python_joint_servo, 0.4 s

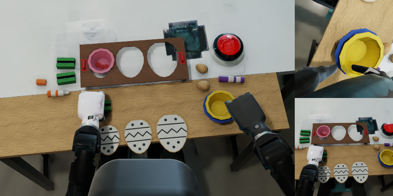R joints -14 -45 14 -28 -53 3 37, 419 -258 83, 24 16 -96, 79 53 29, 24, tips -30 105 170, -35 149 183, -33 98 111, -53 109 113, -68 107 107. L joints -19 3 -7 -7 96 5 -38, 464 153 14, 1 1 -100, 100 -1 1, 45, tips -27 123 119, -20 196 118, -5 129 78, 15 132 75, 29 136 74. Camera 20 3 1215, 37 0 -93, 0 -100 0
right.servo_j([-0.251, -0.793, 0.251, -0.495, -0.933, 0.049, 0.649])
right.gripper.move(0.024)
right.move_thumb(-0.030, 0.105, 0.170)
right.move_index(-0.035, 0.149, 0.183)
right.move_middle(-0.033, 0.098, 0.111)
right.move_ring(-0.053, 0.109, 0.113)
right.move_little(-0.068, 0.107, 0.107)
left.servo_j([-0.336, 0.060, -0.114, -0.128, 1.684, 0.079, -0.658])
left.gripper.move(0.045)
left.move_thumb(-0.027, 0.123, 0.119)
left.move_index(-0.020, 0.196, 0.118)
left.move_middle(-0.005, 0.129, 0.078)
left.move_ring(0.015, 0.132, 0.075)
left.move_little(0.029, 0.136, 0.074)

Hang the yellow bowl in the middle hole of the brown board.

right.servo_j([-0.226, -0.766, 0.282, -0.441, -0.971, 0.023, 0.594])
right.gripper.move(0.028)
left.servo_j([-0.372, 0.066, -0.102, -0.200, 1.682, 0.066, -0.758])
left.gripper.move(0.050)
left.move_thumb(-0.027, 0.124, 0.119)
